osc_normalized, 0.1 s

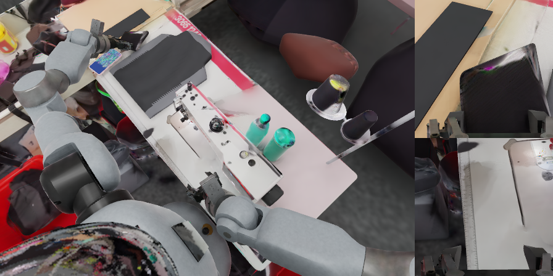R 202 139 232, 6 58 -81, 99 -11 0, 66. L 385 886 104, 65 29 -71, 41 -91 0, 63. Camera 118 -10 1069, 23 27 -94, 76 -65 0

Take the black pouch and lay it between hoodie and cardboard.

[0.000, 0.000, 0.000, 0.000, 0.000, 0.000, -0.31, 0.001, 0.002, -0.009, 0.000, 0.000, 0.000, 0.20]
